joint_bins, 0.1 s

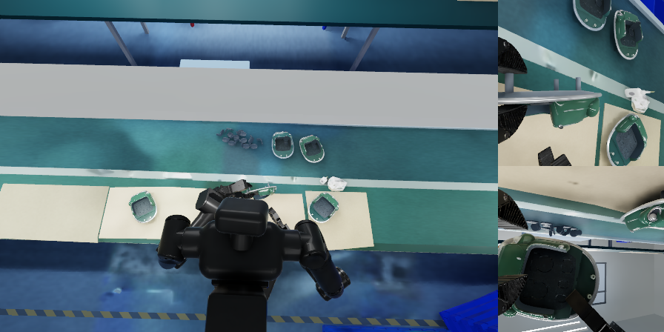R joints 34 -28 23 -81 86 -3 -53, 206 -143 121, 83 56 -3, 1 3 100, 51. L joints 10 19 -33 -129 -34 48 -56, 299 -25 202, 24 -65 -72, -96 -29 -6, 35. Camera -33 -22 1506, 34 1 -94, 3 -100 0

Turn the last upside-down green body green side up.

127 129 128 128 128 128 129 120 128 128 128 128 128 128 128 0
